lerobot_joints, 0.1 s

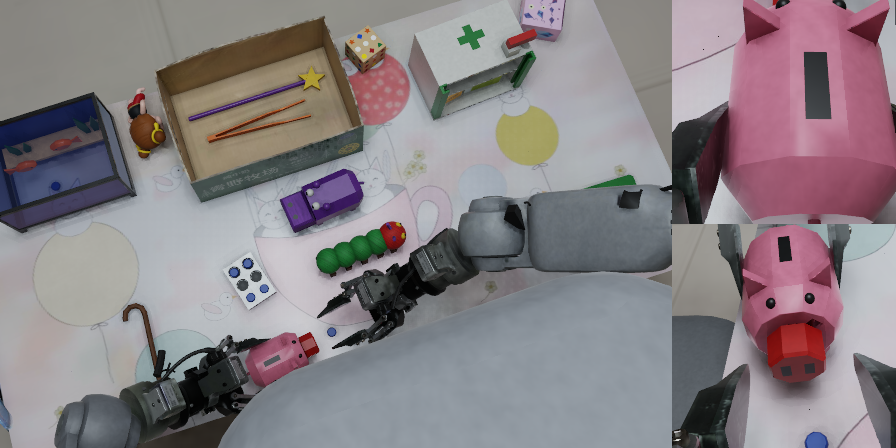R joints -34 46 -60 81 20 17 -27, 194 11 88, -14 82 -56, 99 15 -3, 50. L joints 84 -63 -18 -81 15 -23 55, 177 107 52, 10 -78 -61, -99 -14 1, 66. Camera 99 33 1221, 21 -7 -97, -31 -95 0
{"right_j1.pos": -34.1, "right_j2.pos": 46.3, "right_j3.pos": -60.0, "right_j4.pos": 80.9, "right_j5.pos": 20.0, "right_j6.pos": 16.8, "right_j7.pos": -26.8, "right_grip.pos": 57, "left_j1.pos": 84.4, "left_j2.pos": -62.8, "left_j3.pos": -18.0, "left_j4.pos": -81.0, "left_j5.pos": 14.8, "left_j6.pos": -23.0, "left_j7.pos": 55.3, "left_grip.pos": 75}

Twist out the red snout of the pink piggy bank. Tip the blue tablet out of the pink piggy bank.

{"right_j1.pos": -33.7, "right_j2.pos": 45.2, "right_j3.pos": -59.8, "right_j4.pos": 82.2, "right_j5.pos": 20.2, "right_j6.pos": 16.7, "right_j7.pos": -27.2, "right_grip.pos": 57, "left_j1.pos": 84.2, "left_j2.pos": -62.7, "left_j3.pos": -18.1, "left_j4.pos": -80.5, "left_j5.pos": 14.6, "left_j6.pos": -23.4, "left_j7.pos": 55.4, "left_grip.pos": 29}
